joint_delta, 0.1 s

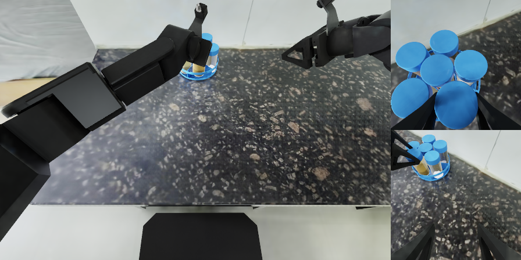R joints -51 56 55 -100 -71 2 45, 623 -231 169, 58 48 -65, 62 -78 -2, 56. L joints 54 -15 -63 80 47 28 -51, 710 11 99, 67 -30 -68, -44 -90 -3, 47. Torso joints 60. Base. Camera 219 25 458, 50 0 -87, 0 -100 0

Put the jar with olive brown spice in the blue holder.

R500500500500500500500501 L497501498493500496505456 B500500500
